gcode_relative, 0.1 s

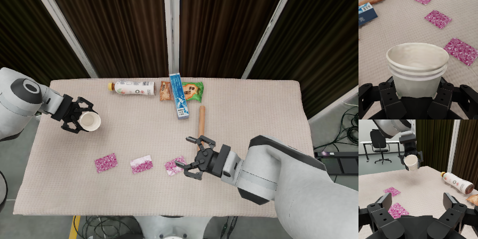R 412 -4 174, 36 91 -21, 93 -37 0, 85. L 525 366 100, -9 -62 -78, -92 35 -18, 55. Camera 214 4 914, 39 1 -92, 6 -100 1

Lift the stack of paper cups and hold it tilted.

T1 G91 G1 X1.7 Y14.7 Z-0.4
T2 G91 G1 X-3.2 Y-3.7 Z0.0 A-2.2 B1.0 C1.1 S55.4
